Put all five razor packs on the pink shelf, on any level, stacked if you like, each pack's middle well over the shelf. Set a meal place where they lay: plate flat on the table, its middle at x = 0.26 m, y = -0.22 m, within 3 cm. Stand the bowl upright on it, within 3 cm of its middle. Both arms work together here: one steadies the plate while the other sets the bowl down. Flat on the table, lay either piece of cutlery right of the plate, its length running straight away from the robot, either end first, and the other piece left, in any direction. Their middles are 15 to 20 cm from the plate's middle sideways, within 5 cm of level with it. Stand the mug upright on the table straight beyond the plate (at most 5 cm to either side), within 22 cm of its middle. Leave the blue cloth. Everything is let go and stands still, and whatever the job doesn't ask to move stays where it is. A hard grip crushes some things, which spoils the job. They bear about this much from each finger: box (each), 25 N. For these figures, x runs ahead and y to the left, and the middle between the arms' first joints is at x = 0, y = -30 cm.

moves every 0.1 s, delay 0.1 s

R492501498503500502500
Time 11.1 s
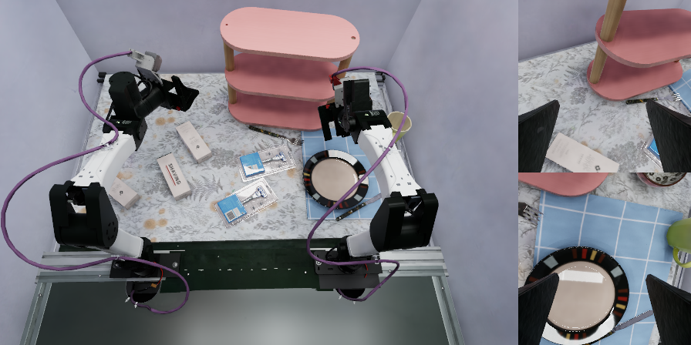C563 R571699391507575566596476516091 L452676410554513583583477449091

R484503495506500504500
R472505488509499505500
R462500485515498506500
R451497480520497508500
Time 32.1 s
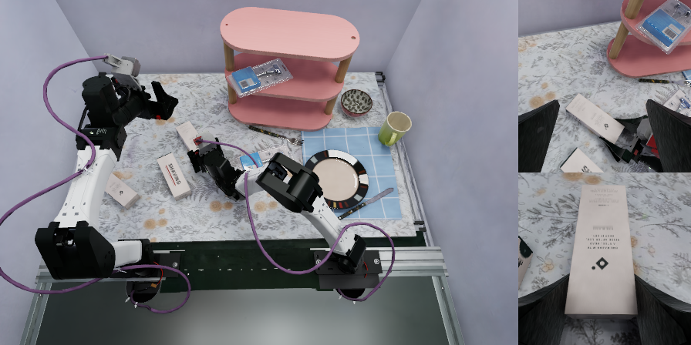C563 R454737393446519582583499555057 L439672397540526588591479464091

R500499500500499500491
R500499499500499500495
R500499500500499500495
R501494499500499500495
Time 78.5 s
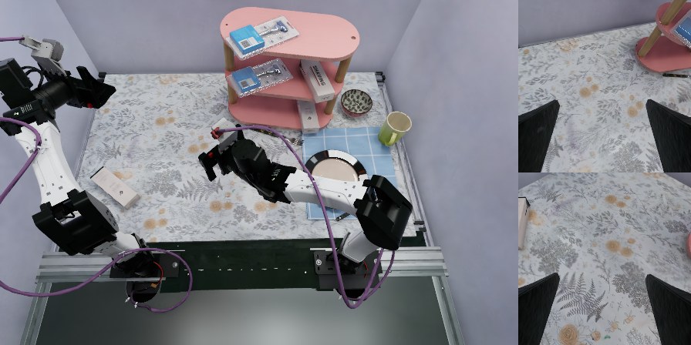C563 R469693365429524566568499573090 L401659395541526587591479464091

R421515492503494507500
R420518492503493507500
R419520491502493506500
R419523490502492506500
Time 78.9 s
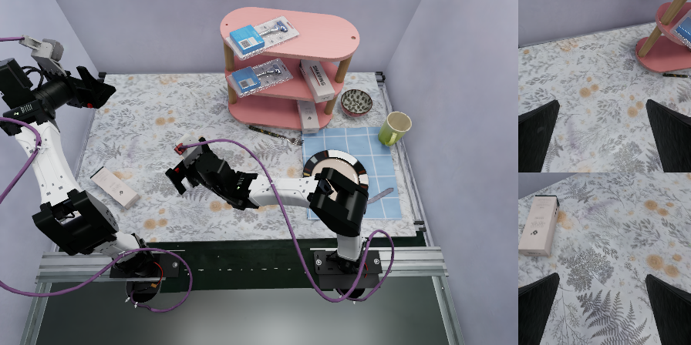C563 R445703359422524558560499580090 L401659395541526587591479464091

R420525489502491505500
R422530489502491504500
R423534490502491502500
R428533491502491502500
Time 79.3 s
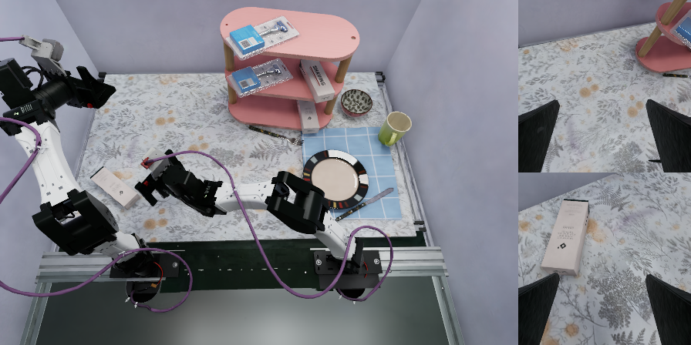C563 R421713354417522551553500585090 L401659395541526587591479464091

R434532492502492501500
R448529494502493500500
R459526496501495499500
R473522498501496498500
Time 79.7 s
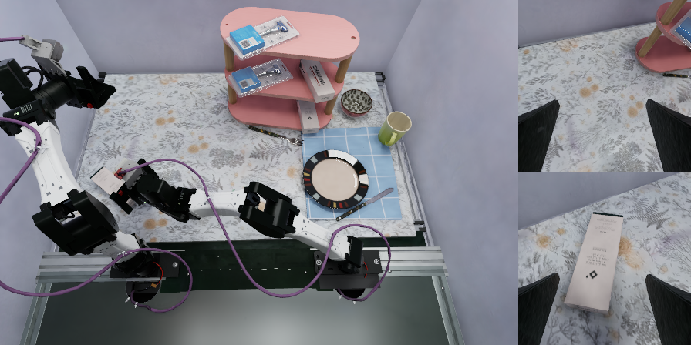C563 R401721351413518545546501589090 L401659395541526587591479464091

R482518499501497498500
R491514501
R495511501
R496510501
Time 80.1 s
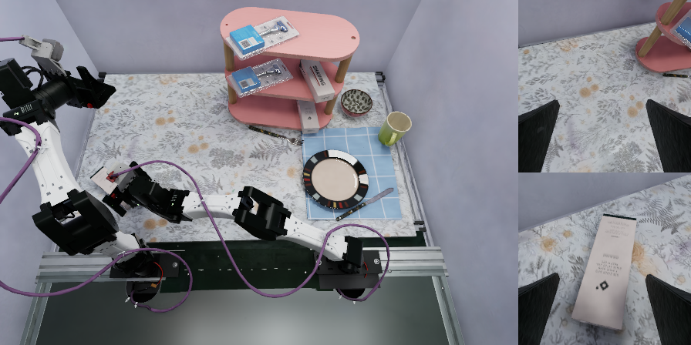C563 R396724350412519543544500590090 L401659395541526587591479464091

R496509502
R496508502
R496508502
R497509502
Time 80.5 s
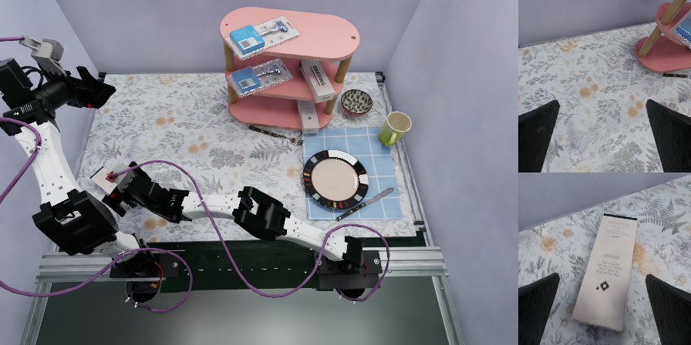C563 R396724350412519543543500590090 L401659395541526587591479464091

R499508501
R500503501
R500498501
R500496501
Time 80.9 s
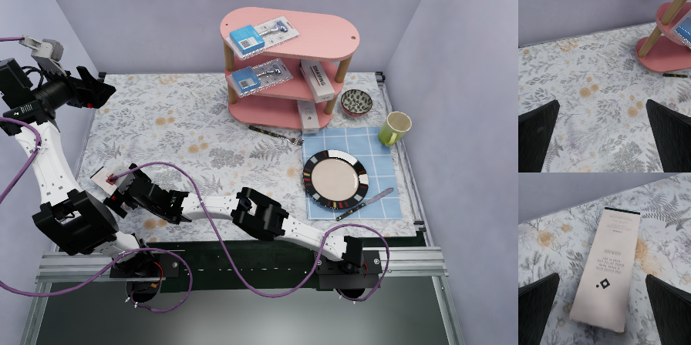C563 R395728350412520542543499590090 L401659395541526587591479464091

R500496501
R500496501
R500496501
R500496501
R500496500
R499496500
R499496500
R500496500
R499496500
R500497500
R500497500
R500497500
R500497500
R500497500
R500497500
R500497500
R499503499500500502500
R497509499501500503500
R498519499
R500532499500500500500
R503542501
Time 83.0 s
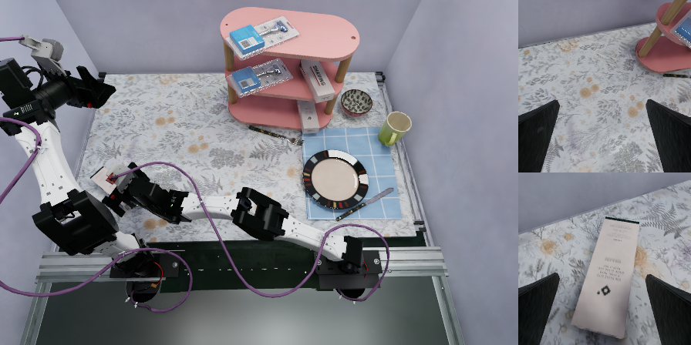C563 R394725350411515542543500590090 L401659396541526587591479464091

R507550503499500495500
R514544510499500494500
R519535516500500495500
R519526517500500496500
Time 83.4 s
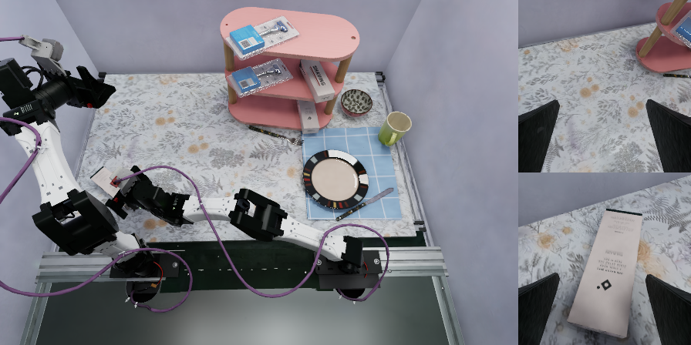C563 R395731350410516541542500591090 L401659396541526587591479464091

R518515521501501497500
R511501514500501499500
R504494505
R502493500
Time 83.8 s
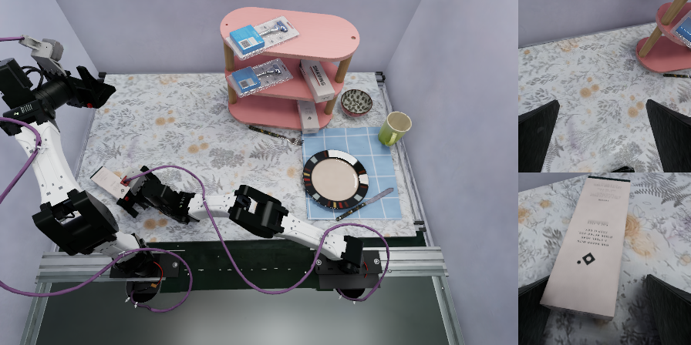C563 R399739354411520542542499591090 L401659396541526588591479464091

R501492499
R501493499
R501493499
R502493500
R502492500
R502493500500500501495
R501493499500500501495
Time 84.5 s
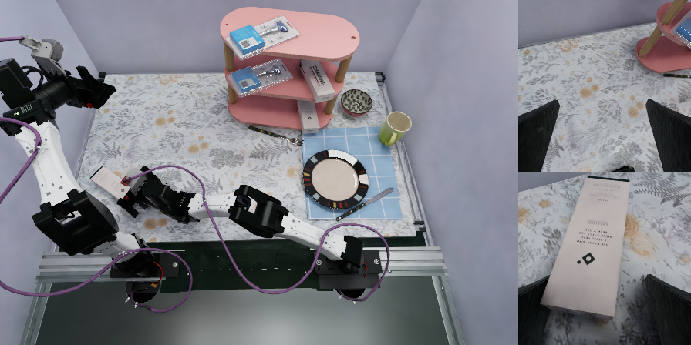C563 R400738354411520542543499591090 L401659396541526588591479464091

R501495500500500501490
R500498500500500500490
R500501500500500500490
R500502500500500500490
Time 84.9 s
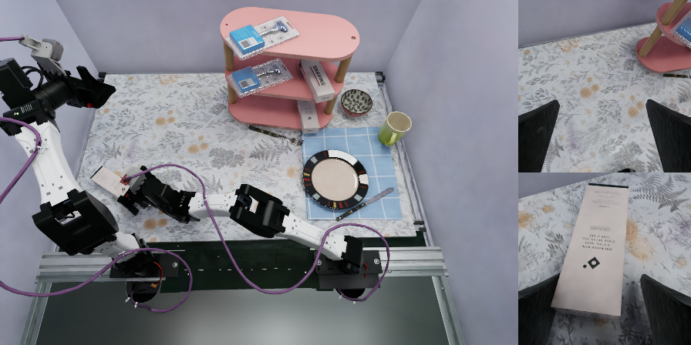C563 R400736354411519542542499591078 L401659396541526588591479464091

R500502500500500500490
R500502500500500500490
R500503500500500499490
R500503500500500499490
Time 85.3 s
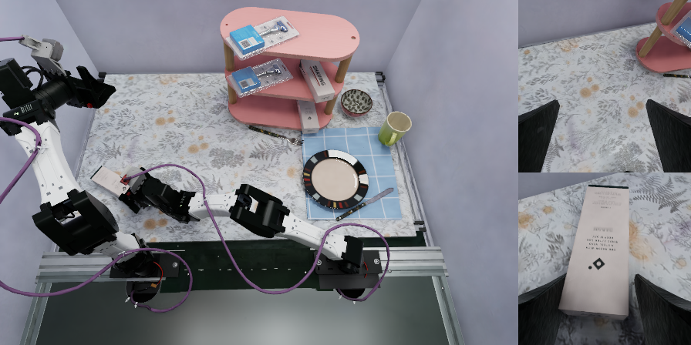C563 R400736354411519542542499591065 L401659396541526588591479464091

R501503500500500499490
R501503500500500499490
R501503500500500499490
R501503500500500499495
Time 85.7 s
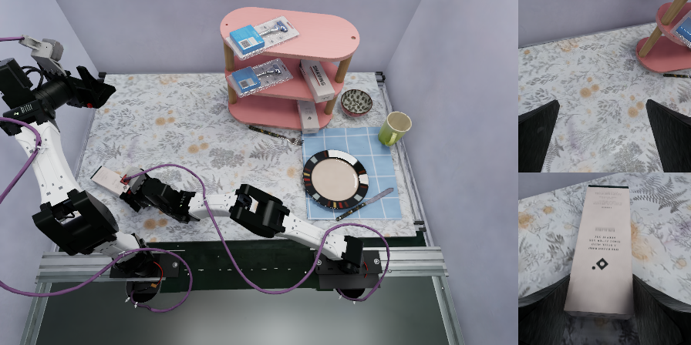C563 R400736354411519542542499591056 L401659396541526588591479464091

R501503500500500499495
R501497500500500499495
R501493500500500498505
R501480500
R501467500500500499500
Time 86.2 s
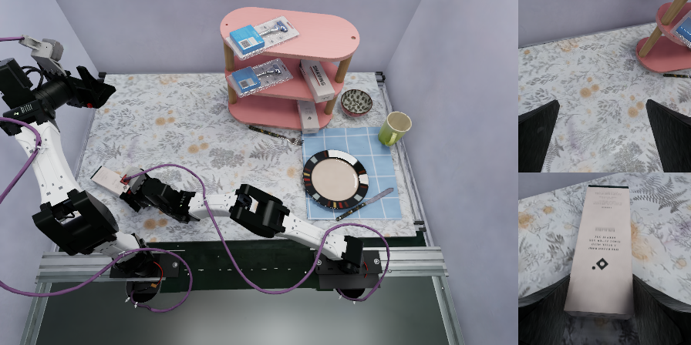C563 R400736354411519542542499591056 L401659396541526588591479464091

R501461500
R499457500
R498463501501500503500
R497472501501500503500
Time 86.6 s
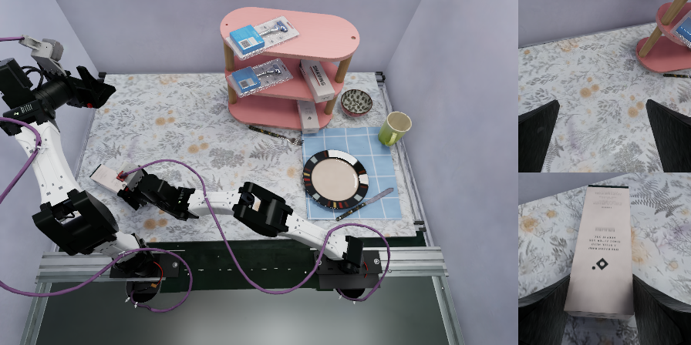C563 R401731354412523541542499591056 L401659396541526588591479464091

R497478501501500503500
R496480501501500503500
R496478502501500504500
R495477502501500505500
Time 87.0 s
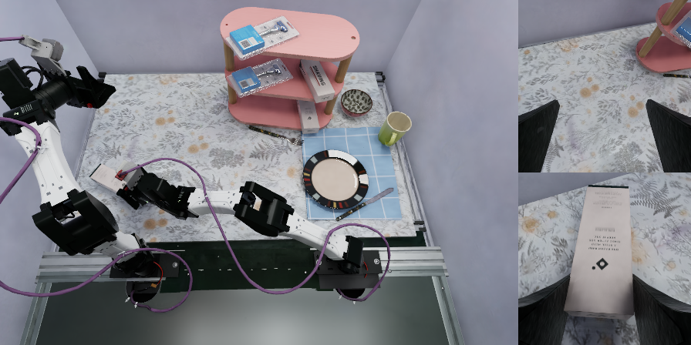C563 R401730354412524541542498591056 L401659396541526588591479464091

R495477502501500505500
R496478502501500505500
R497483501501500504500
R499490501
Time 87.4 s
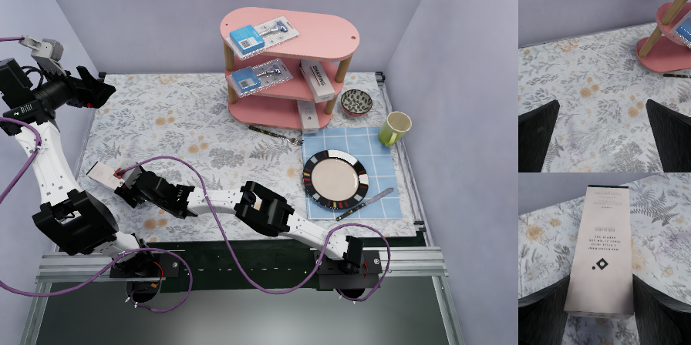C563 R400726354412521542542499591056 L401659396541526588591479464091

R499497501
hold
R500503500
R500502500
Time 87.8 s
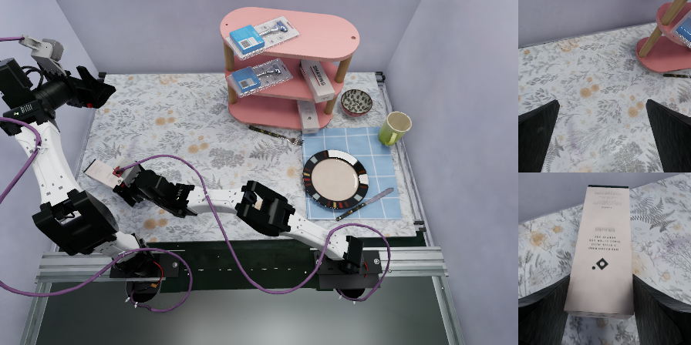C563 R400724354411520542542499591056 L401659396541526588591479464091

R500502500
R500503500
R500504500
R500504500
R501505500
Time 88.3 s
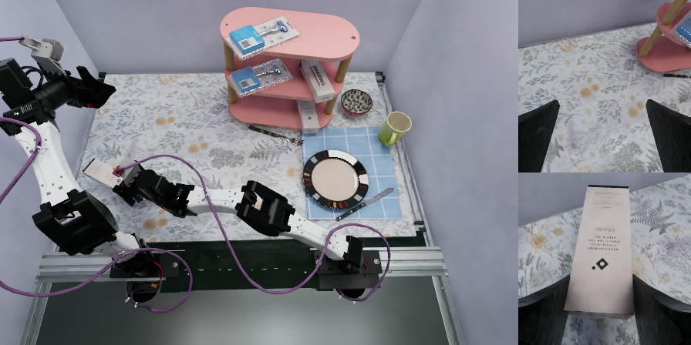C563 R399723354411519542542499591056 L401659396541526588591479464091

R501505500
R501505500
R501506500
R501505500
R501505500
R501505500
R501505500
R501505500
R508501503500503498500
R516497506500505498500
R529484508499508498500
R537461510499511501500
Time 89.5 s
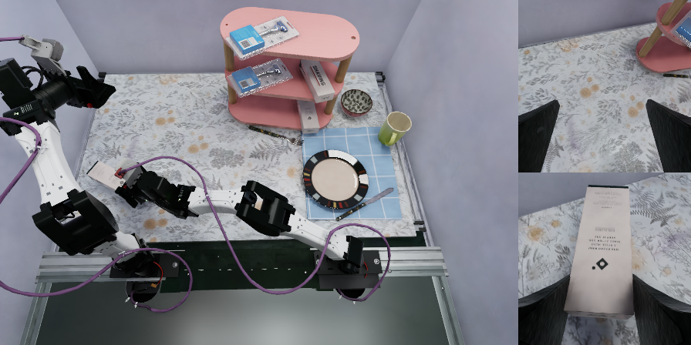C563 R402727353412523542543498590056 L401659396541526588591479464091

R547436513499514504500
R553422516499516506500
R560422517500517505500
R563431517499518502500
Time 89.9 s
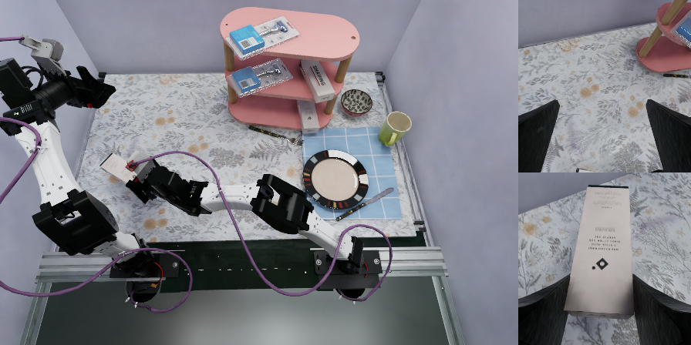C563 R415713355416523549551500586056 L401659396541526588591479464091

R566445516498518498500
R568456515497518495500
R570462515497518493500
R571464516497519493500
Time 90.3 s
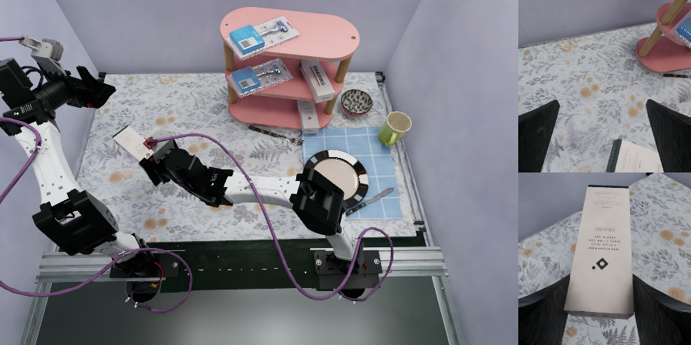C563 R433689359423518561562502578056 L401659396541526588591479464091

R572463516497519493500
R573464516497519493500
R574464517497519493500
R575464518497520493500
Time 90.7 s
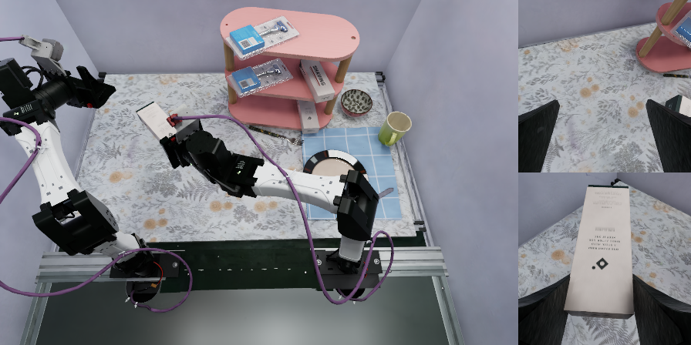C563 R452670363433517572573502568056 L401659396541526588591479464091

R575467518496520493500
R575465518496520493500
R576463519497520494500
R577462520497521495500
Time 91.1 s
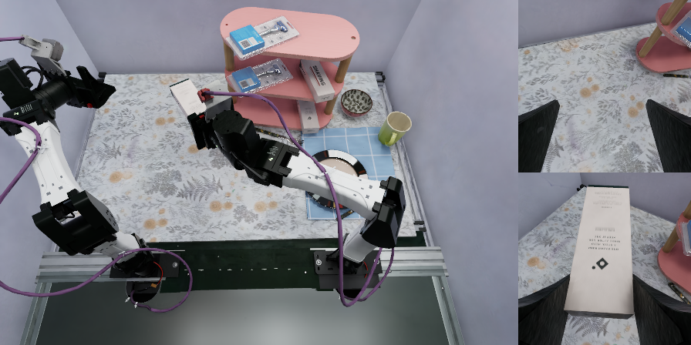C563 R473656368446518582584502555056 L401659396541526588591479464091

R577467521497521495500
R576473521497521495500
R576481524496521495500
R576485525496521495500
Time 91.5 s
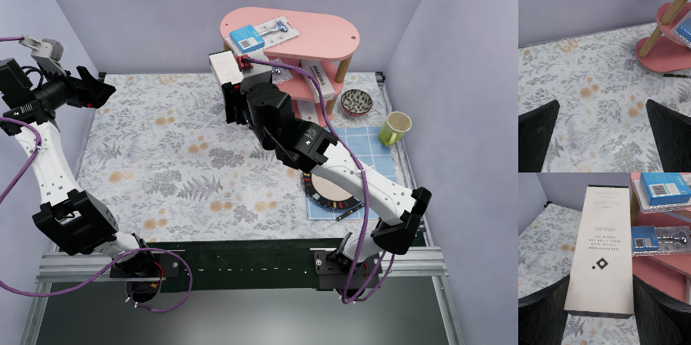C563 R495641376462516591592503538056 L401659396541526588591479464091

R576493530496522495500
R575500532496522495500
R573507534496522496500
R570509536497521496500
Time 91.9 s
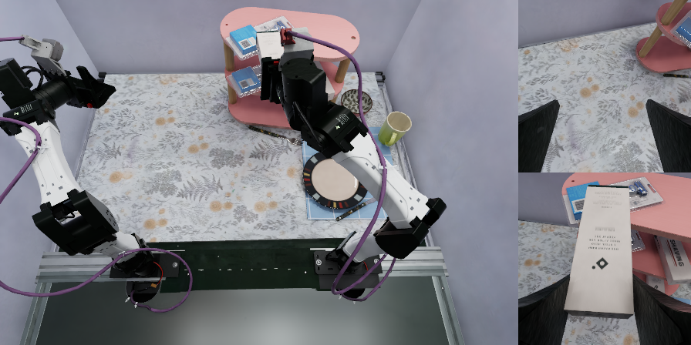C563 R518636387483517597599502517056 L401659396541526588591479464091

R565508539498519497500
R561508543498517497500
R548510550498513496500
R536513558498509495500
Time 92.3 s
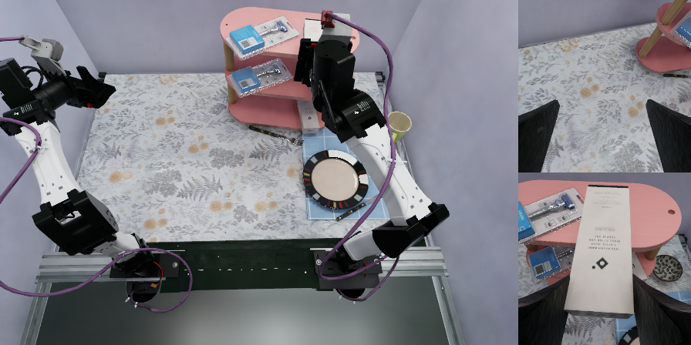C563 R542636398506517598600502493056 L401659396541526588591479464091

R519515563498504495500
R510515563498500496500
R504510556
R502506549501498499500
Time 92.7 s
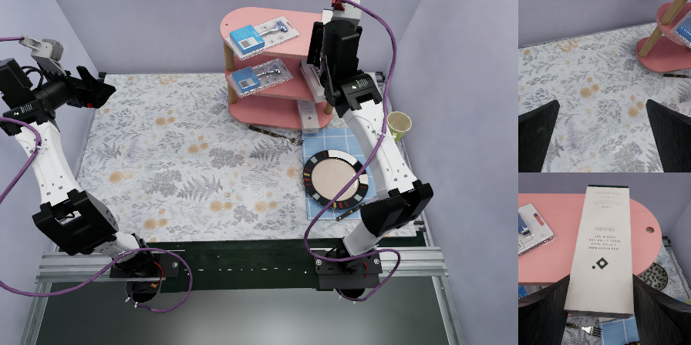C563 R550641416514520597599499486056 L401659396541526588591479464091

R501512534501499499500
R500519523500499498500
R499521513
R500524509497500498500
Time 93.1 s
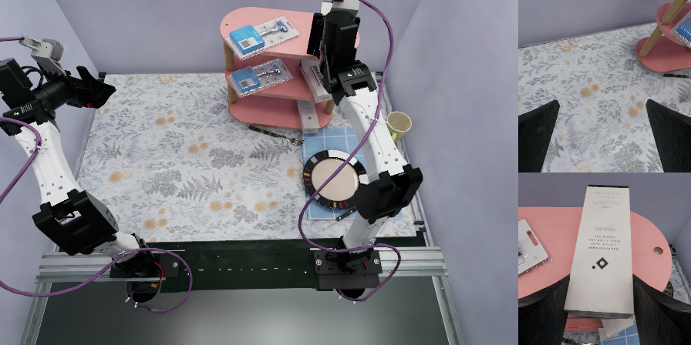C563 R551643425513518597599500487056 L401659396541526588591479464091

R500516505
R501504502499500499500
R501504502
R501504502
